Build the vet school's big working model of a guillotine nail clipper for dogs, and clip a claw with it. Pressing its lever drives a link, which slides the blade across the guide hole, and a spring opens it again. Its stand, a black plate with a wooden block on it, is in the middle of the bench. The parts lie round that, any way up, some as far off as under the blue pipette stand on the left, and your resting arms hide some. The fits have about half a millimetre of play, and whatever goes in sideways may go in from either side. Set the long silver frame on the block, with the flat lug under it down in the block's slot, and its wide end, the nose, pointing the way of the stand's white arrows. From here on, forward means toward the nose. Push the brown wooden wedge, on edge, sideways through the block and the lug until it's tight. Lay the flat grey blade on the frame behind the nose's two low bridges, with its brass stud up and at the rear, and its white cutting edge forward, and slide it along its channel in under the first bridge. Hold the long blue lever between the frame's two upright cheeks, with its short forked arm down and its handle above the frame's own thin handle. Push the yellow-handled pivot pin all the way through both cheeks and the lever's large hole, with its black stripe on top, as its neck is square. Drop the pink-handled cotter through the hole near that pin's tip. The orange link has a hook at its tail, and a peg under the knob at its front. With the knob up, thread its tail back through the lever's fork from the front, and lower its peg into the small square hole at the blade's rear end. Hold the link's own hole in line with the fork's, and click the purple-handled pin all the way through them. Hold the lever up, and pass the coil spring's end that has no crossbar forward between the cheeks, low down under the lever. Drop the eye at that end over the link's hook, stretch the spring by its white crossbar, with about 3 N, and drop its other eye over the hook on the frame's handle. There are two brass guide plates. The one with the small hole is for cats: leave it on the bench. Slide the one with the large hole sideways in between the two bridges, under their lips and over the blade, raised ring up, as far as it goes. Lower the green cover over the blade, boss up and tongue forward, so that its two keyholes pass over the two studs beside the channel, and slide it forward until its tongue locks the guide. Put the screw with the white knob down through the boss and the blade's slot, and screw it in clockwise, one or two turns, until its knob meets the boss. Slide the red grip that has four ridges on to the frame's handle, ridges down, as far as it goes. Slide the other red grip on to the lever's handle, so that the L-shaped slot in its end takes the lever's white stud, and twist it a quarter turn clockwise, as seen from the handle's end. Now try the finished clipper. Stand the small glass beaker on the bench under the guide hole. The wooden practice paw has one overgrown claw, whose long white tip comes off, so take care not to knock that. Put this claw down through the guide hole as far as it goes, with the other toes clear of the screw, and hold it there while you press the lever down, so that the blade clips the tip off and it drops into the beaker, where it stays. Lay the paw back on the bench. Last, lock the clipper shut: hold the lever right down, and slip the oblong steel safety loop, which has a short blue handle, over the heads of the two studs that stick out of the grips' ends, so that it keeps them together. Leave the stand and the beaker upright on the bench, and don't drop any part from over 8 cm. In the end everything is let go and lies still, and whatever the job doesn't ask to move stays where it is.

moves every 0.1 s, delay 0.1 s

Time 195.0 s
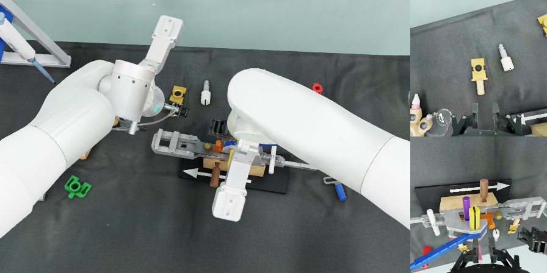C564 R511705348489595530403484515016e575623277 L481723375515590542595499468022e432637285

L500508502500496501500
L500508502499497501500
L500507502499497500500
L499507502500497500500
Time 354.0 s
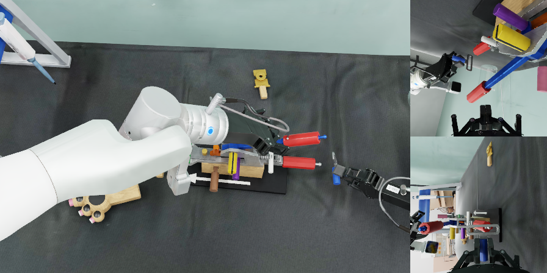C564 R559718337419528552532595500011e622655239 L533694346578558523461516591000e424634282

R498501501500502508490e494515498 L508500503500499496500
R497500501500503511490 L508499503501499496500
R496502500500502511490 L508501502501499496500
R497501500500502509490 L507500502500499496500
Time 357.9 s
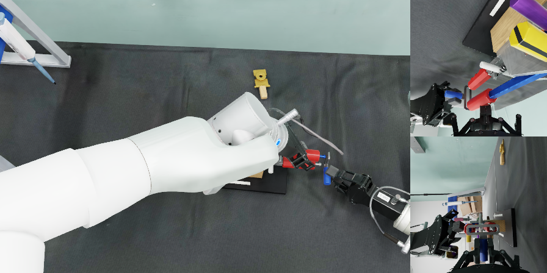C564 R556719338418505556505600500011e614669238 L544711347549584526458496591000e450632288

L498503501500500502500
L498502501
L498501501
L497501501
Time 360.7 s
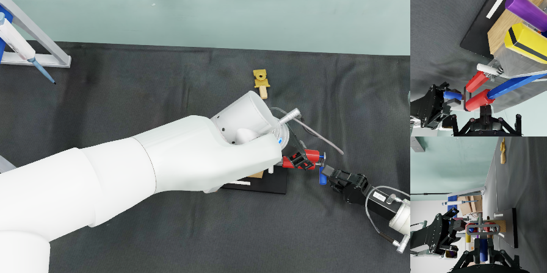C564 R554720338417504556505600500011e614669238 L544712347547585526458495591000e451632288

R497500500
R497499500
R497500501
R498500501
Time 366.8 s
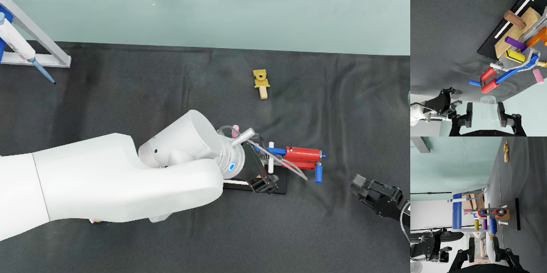C564 R565712329418505556505600499027e623663229 L525692329547584526458495591039e423620281

hold
hold
hold
hold
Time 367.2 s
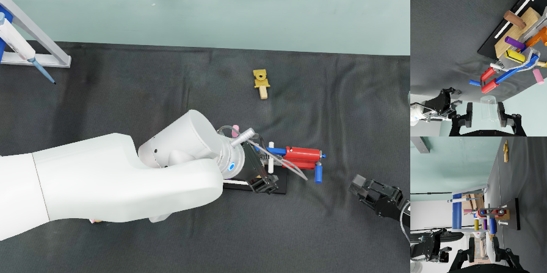C564 R565713329418505556505600499027e623663228 L524692329547584526458495591039e423620281

hold
hold
hold
hold
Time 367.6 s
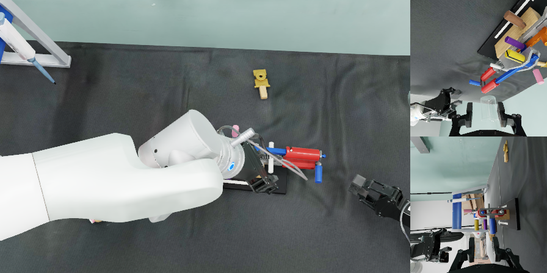C564 R565713329418505556505600499027e623663228 L524692329547584526458495591039e423620281

hold
hold
hold
hold
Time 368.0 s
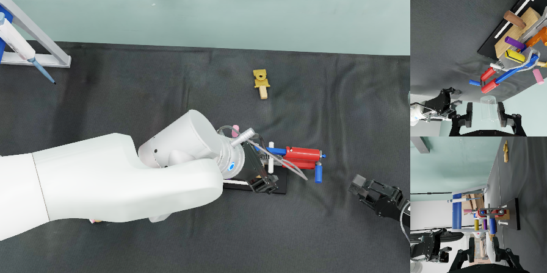C564 R565713329418505556505600499027e623663228 L524692329547584526458495591039e423620281

done
